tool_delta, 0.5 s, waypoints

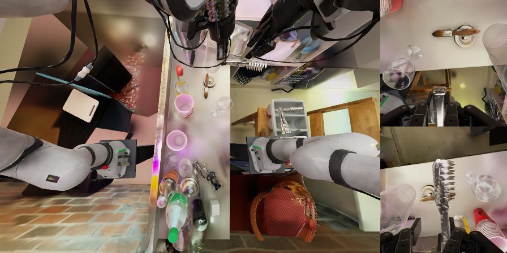R 231 343 333, -18 98 6, -19 2 -98, 46. L 151 394 332, 37 93 -7, 15 1 99, 20. Camera 905, 3 99 14, 100 -3 0

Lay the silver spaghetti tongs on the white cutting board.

R653387488505501539499 L566541431500500503480
